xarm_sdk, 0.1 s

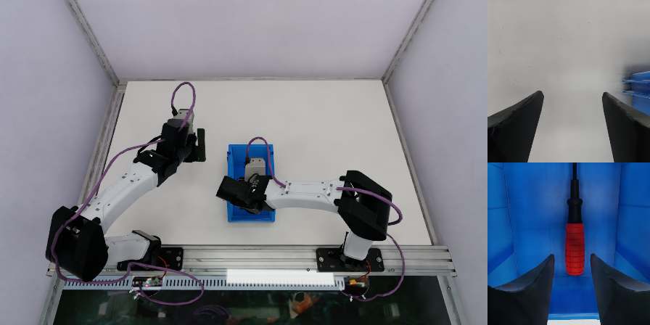R 180 -12 49, 58 -1 -82, 1 -100 2, 35. L 323 179 132, 77 -14 -62, -11 -99 8, 58. Camera -178 4 939, 49 2 -87, 1 -100 -1
right.set_servo_cartesian([179.9, -12.5, 48.7, 178.8, -35.3, 1.2])
right.set_gripper_position(343)
left.set_servo_cartesian([323.3, 178.8, 131.9, 172.8, -51.3, -0.8])
left.set_gripper_position(566)

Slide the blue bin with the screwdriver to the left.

right.set_servo_cartesian([183.9, -15.1, 103.2, 179.0, -35.3, 2.4])
right.set_gripper_position(350)
left.set_servo_cartesian([288.9, 154.9, 145.5, 174.5, -41.3, 2.0])
